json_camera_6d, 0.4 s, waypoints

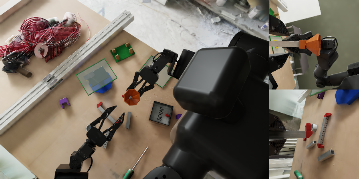R -21 33 784, -62 72 31, 77 64 6, 18. L -69 94 736, 63 -72 27, 75 67 4, 39. Camera 964, 0 -27 -96
{"right": {"position": [-0.021, 0.033, 0.784], "rotation": [0.158, -0.272, 0.949, 0.766, 0.640, 0.056], "gripper": 0.018}, "left": {"position": [-0.069, 0.094, 0.736], "rotation": [0.210, -0.177, -0.962, 0.745, 0.666, 0.040], "gripper": 0.039}}

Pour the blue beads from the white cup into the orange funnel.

{"right": {"position": [-0.020, 0.031, 0.786], "rotation": [0.171, -0.266, 0.949, 0.762, 0.646, 0.044], "gripper": 0.000}, "left": {"position": [-0.111, 0.119, 0.761], "rotation": [0.313, -0.295, -0.903, 0.710, 0.704, 0.016], "gripper": 0.068}}
